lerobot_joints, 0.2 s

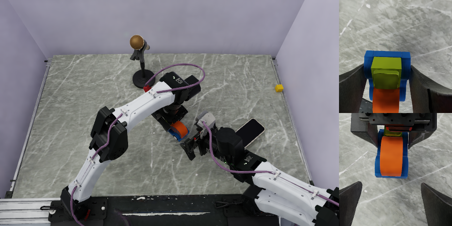R joints 42 49 19 9 -1 0, 223 -95 130, 68 64 -35, 69 -73 0, 87. L joints -51 132 126 -88 -14 -94, 294 -26 100, 18 18 -97, 69 -72 -1, 58. Camera -174 7 968, 51 -3 -86, -3 -100 2
{"right_j1.pos": 42.3, "right_j2.pos": 49.4, "right_j3.pos": 18.8, "right_j4.pos": 8.9, "right_j5.pos": -0.6, "right_j6.pos": 0.1, "right_grip.pos": 100, "left_j1.pos": -51.4, "left_j2.pos": 132.4, "left_j3.pos": 126.4, "left_j4.pos": -88.1, "left_j5.pos": -14.3, "left_j6.pos": -93.6, "left_grip.pos": 66}

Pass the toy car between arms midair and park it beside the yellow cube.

{"right_j1.pos": 42.2, "right_j2.pos": 52.7, "right_j3.pos": 19.5, "right_j4.pos": 11.4, "right_j5.pos": -0.7, "right_j6.pos": 0.1, "right_grip.pos": 100, "left_j1.pos": -51.4, "left_j2.pos": 132.4, "left_j3.pos": 126.5, "left_j4.pos": -88.1, "left_j5.pos": -14.3, "left_j6.pos": -93.6, "left_grip.pos": 19}
